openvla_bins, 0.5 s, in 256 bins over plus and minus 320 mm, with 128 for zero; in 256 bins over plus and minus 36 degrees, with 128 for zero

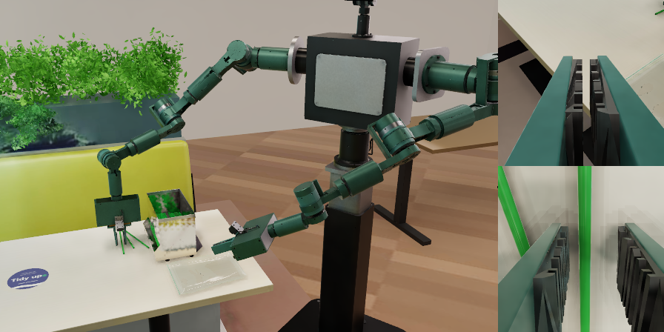R -460 268 1828, 0 94 34, -95 10 -29, 22. L -84 224 1388, -86 33 39, 28 -33 90, 5. Base. Camera 896, 0 -94 -34

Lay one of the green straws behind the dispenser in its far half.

128 128 128 128 128 128 38 128 128 128 128 128 128 11 128 128 128
